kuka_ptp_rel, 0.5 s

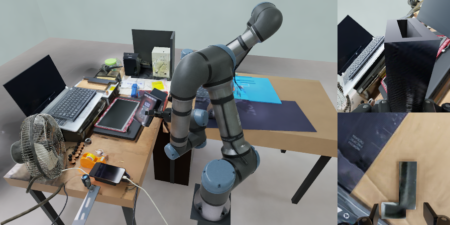R joints -83 -66 -156 -48 90 -123, 233 -414 27, 0 0 -100, 77 64 0, 66. L joints -129 -120 -146 67 112 38, 370 -40 149, 92 -26 -31, -40 -62 -68, 34. Camera 73 807 899, 17 -75 -64, -98 -22 0

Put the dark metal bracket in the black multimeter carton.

R: PTP_REL {A1 0.08, A2 -0.78, A3 -0.49, A4 1.31, A5 0.04, A6 0.06}
R: GRIP(44.0)
L: GRIP(14.9)
